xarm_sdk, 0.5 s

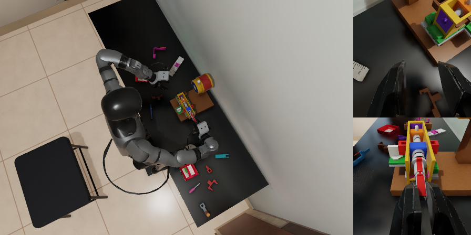R 310 -80 99, -3 95 -31, 100 3 -1, 10. L 263 158 124, 58 -36 -73, -53 -85 0, 36. Camera 87 -322 1257, 12 25 -96, 90 -44 0
right.set_servo_cartesian([310.4, -80.4, 98.7, -179.0, -72.2, 90.9])
right.set_gripper_position(106)
left.set_servo_cartesian([263.0, 157.7, 124.1, 179.8, -42.9, -31.9])
left.set_gripper_position(387)

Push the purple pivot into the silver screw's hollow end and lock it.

right.set_servo_cartesian([310.6, -80.5, 99.0, -179.1, -72.3, 90.9])
right.set_gripper_position(0)
left.set_servo_cartesian([241.5, 186.1, 91.2, 178.2, -41.1, -6.5])
left.set_gripper_position(390)
